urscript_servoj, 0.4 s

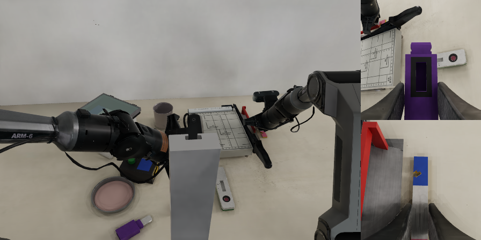R joints -5 123 -71 48 7 -52, 506 -329 -22, 59 1 -81, 2 -100 -1, 15. L joints -63 85 -51 11 14 29, 207 -51 149, 39 -61 -69, -88 -1 -48, 31. Camera -227 20 603, 78 -7 -62, -9 -100 0
servoj([-0.0832, 2.1486, -1.2359, 0.8451, 0.1167, -0.9137]) # right
rq_move(217) # right
servoj([-1.0942, 1.4852, -0.8837, 0.1985, 0.2402, 0.5139]) # left
rq_move(176) # left

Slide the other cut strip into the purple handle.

servoj([-0.0903, 2.1461, -1.2296, 0.8363, 0.1212, -0.9041]) # right
rq_move(241) # right
rq_move(255) # left
